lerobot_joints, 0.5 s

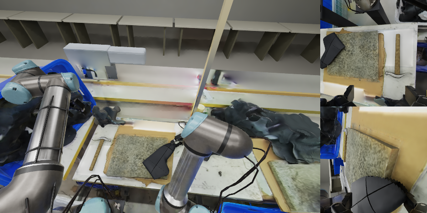R joints 64 -61 108 -81 -55 111, 436 -127 58, -36 81 -46, 18 -43 -89, 87. L joints 108 -93 86 -77 -108 19, 399 417 390, 0 -33 -95, 0 95 -33, 87. Camera -47 -42 986, 68 3 -73, 6 -100 2
{"right_j1.pos": 63.7, "right_j2.pos": -60.7, "right_j3.pos": 108.3, "right_j4.pos": -81.4, "right_j5.pos": -55.5, "right_j6.pos": 111.4, "right_grip.pos": 100, "left_j1.pos": 108.3, "left_j2.pos": -92.9, "left_j3.pos": 86.0, "left_j4.pos": -76.6, "left_j5.pos": -108.0, "left_j6.pos": 19.4, "left_grip.pos": 99}

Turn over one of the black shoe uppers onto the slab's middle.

{"right_j1.pos": 64.4, "right_j2.pos": -63.1, "right_j3.pos": 107.9, "right_j4.pos": -78.8, "right_j5.pos": -54.9, "right_j6.pos": 111.8, "right_grip.pos": 100, "left_j1.pos": 108.3, "left_j2.pos": -92.9, "left_j3.pos": 86.0, "left_j4.pos": -76.6, "left_j5.pos": -108.0, "left_j6.pos": 19.4, "left_grip.pos": 100}
